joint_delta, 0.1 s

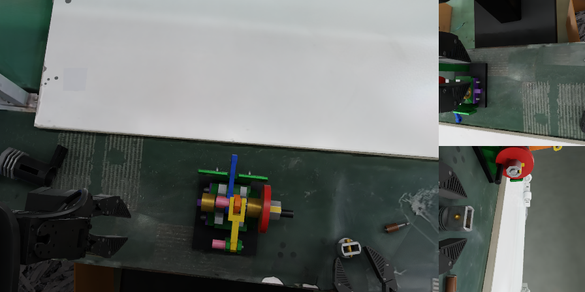R joints -118 -168 170 -97 -19 -51 35, 173 -260 4, 88 44 -16, 44 -90 0, 58. L joints -138 63 -95 -152 -57 -76 6, 191 162 231, 0 -27 -96, 100 -2 0, 28. Camera 203 9 893, 18 2 -98, 9 -100 0

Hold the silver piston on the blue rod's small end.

R495499501493505510495501 L500500500500500500500501
